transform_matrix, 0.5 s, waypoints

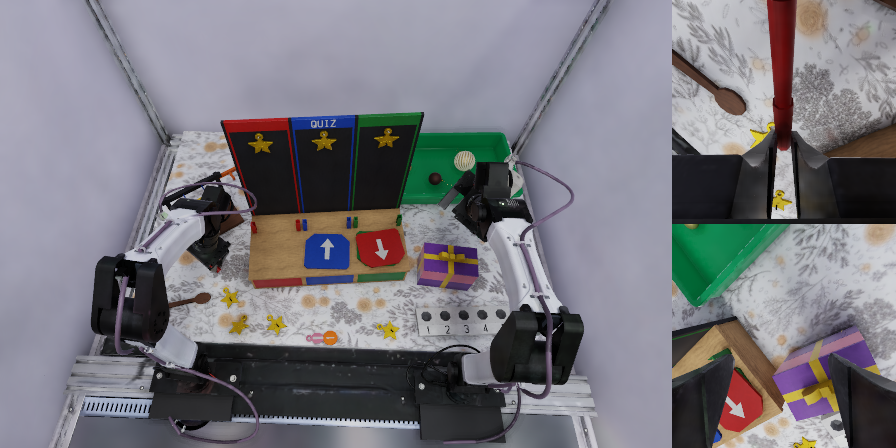R 368 -308 189, 61 -13 -78, -53 -80 -29, 85. L 264 305 71, 7 33 -94, 85 -52 -12, 13. Camera -148 -20 999, 51 1 -86, 4 -100 1
right matrix: 0.587 -0.534 0.608 0.368 -0.593 -0.795 -0.127 -0.308 0.552 -0.286 -0.783 0.189; gripper: 0.085
left matrix: 0.529 0.846 0.066 0.264 0.790 -0.519 0.326 0.305 0.310 -0.120 -0.943 0.071; gripper: 0.013

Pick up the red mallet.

right matrix: 0.586 -0.534 0.609 0.368 -0.593 -0.795 -0.128 -0.308 0.553 -0.286 -0.783 0.189
left matrix: 0.024 1.000 -0.004 0.289 0.999 -0.024 0.023 0.269 0.023 -0.005 -1.000 0.061; gripper: 0.000
